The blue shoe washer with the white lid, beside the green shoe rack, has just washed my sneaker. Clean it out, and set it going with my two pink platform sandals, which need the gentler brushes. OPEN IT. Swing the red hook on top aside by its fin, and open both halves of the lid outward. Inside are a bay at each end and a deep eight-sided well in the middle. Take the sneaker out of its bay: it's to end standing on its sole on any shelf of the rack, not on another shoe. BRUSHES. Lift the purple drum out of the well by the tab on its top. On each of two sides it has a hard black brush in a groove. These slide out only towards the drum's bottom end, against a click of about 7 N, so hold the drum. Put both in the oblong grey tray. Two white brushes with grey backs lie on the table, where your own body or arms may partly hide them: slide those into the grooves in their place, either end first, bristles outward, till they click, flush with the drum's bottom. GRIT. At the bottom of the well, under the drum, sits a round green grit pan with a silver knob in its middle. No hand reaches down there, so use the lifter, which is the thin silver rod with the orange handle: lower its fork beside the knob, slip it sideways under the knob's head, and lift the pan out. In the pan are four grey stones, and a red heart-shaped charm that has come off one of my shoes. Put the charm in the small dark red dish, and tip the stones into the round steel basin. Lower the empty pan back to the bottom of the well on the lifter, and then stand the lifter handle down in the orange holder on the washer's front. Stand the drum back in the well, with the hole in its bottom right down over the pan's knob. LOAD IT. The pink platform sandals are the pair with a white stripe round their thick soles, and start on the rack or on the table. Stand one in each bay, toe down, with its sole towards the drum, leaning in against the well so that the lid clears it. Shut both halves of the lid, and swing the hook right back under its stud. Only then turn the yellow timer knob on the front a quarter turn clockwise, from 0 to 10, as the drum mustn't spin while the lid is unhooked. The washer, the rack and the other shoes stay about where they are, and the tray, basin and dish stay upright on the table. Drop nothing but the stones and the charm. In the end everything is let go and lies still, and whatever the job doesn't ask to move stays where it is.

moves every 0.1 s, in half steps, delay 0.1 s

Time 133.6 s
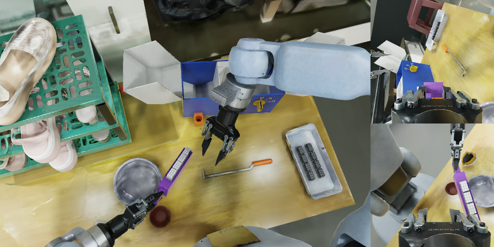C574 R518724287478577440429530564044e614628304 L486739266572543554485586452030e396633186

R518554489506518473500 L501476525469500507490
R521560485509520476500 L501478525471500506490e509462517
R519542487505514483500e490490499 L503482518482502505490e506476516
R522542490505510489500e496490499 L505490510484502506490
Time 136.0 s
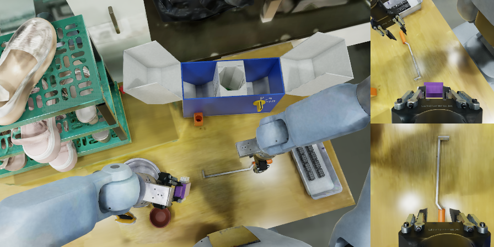C574 R560778294502600493477507597044e602622306 L501741267541591506485513402030e412610235

R556536515514506489500e459506513 L537516480484498512490
R538524511509502492500 L526510489489498509490
R520512504 L516520494494500505490
R505502504e466488502 L509530498
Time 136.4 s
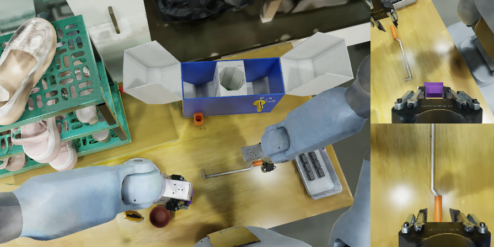C574 R568783296507600500480502598044e596623308 L507745264535594499486504401030e418611246

R505500506e458484500 L506530493
R503498511 L504524495
R502498509 L503520497498500501490
R500498508 L503516497
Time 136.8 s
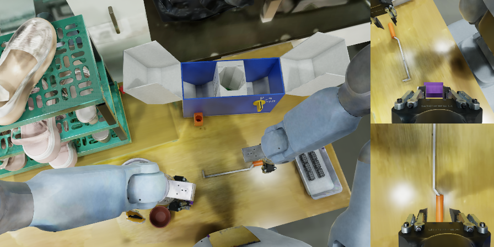C574 R568783295508600499480502598044e592622308 L507750263535594498487503401030e420614251

R500498508e480490498 L503512497
R500498508e478490498 L502512499
R502498509 L502512499
R502498509 L502512499498500501490
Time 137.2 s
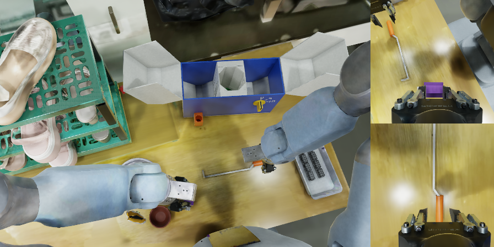C574 R568783296508600499480502598044e589621308 L508752263534594498487503401030e420616253

R500498508 L501510498
R500498508 L501506498
R500498508 L499504498
R500498508 L499506498
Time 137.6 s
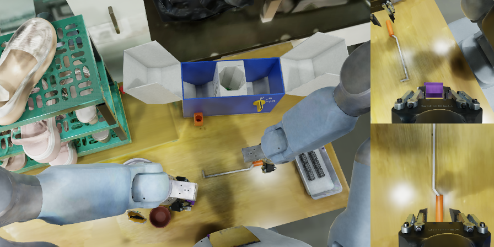C574 R568783296508600500480502598044e589621308 L509753263534594498487503401030e421617254

R501500504 L498506499
L496504499
L496504499
L496506499
L496506499
L496504499
L496504499
L496506499
L496506499
L496504499
R499520502 L496504499499500502527
R499536502 L496506499499500502527
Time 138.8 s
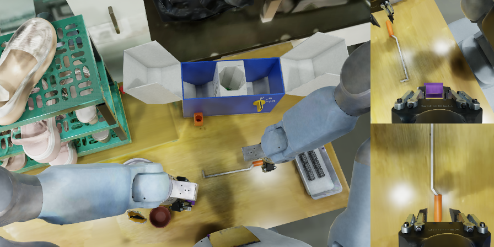C574 R568784297508600500481501598044e589622309 L509753263534594498487503401032e421617254

R499538498 L497504497498502499524
R496522499 L499502498498502499508
R496518499
R496518499
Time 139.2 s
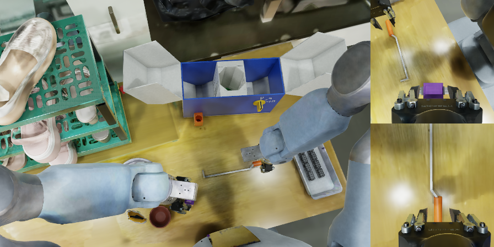C574 R568790297508600500481501598044e588628311 L508754263534594498486503401056e421617255

R499518498
R498516499 Le509492505
R496514499 Le510490503
R496514499
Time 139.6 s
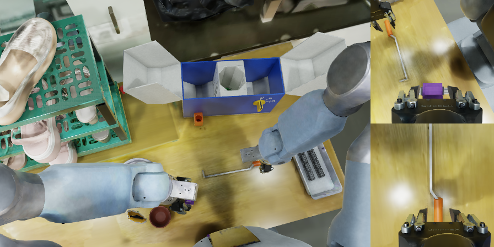C574 R568793297508600500481502598044e587631312 L509754263534594497486502401056e422616255

R496512499
R496512499
R496510499
R496504499
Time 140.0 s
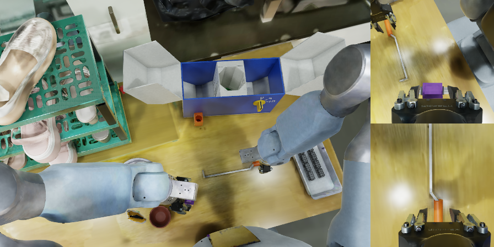C574 R568795297508600500481502598044e587633312 L508754263534594497486502401056e422616255

hold
hold
hold
R498500499500498500460
R498500499500498500460
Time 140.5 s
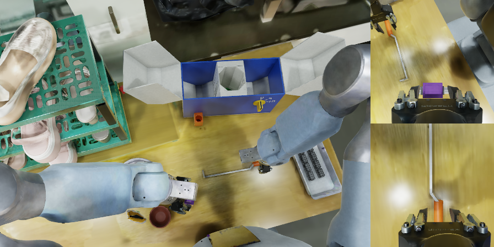C574 R568795297508600500481502598033e587633312 L508754263534594497486502401056e422616255

R500500500500500500468
R500500500500500500484
R501500498500500500484
R501500498500500500484
R499452502500496500490 L489452503
R500404506502494501490 L477406506
